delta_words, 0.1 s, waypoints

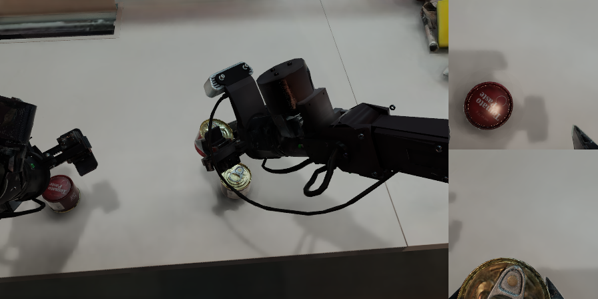R -15 492 358, -66 62 42, 68 26 69, 52. L -257 507 302, -4 84 54, 88 -22 42, 87. Camera 609, 0 83 56, 100 0 0

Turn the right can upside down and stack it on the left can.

R left 30 up 27 away 16 tipnear 2 cw 1 tipleft 16 close 12 L right 10 up 24 away 10 tipnear 5 ccw 4 tipright 14 open 1
